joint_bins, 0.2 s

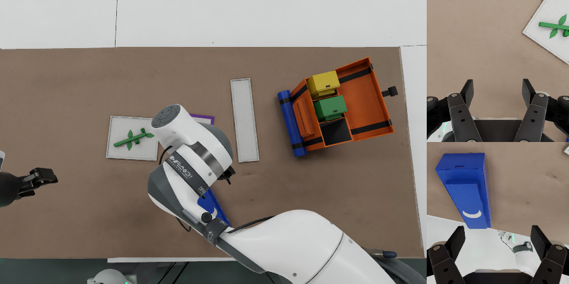R joints 26 35 19 -75 -2 74 19, 394 -12 136, -48 -28 -83, 47 -88 2, 87. L joints -9 -27 8 -132 3 106 -28, 416 438 263, 1 0 -100, 47 -88 0, 64. Camera 450 -11 870, 12 1 -99, -1 -100 -1

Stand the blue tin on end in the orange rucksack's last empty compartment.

134 144 128 145 129 119 130 254 128 128 128 128 128 128 128 187
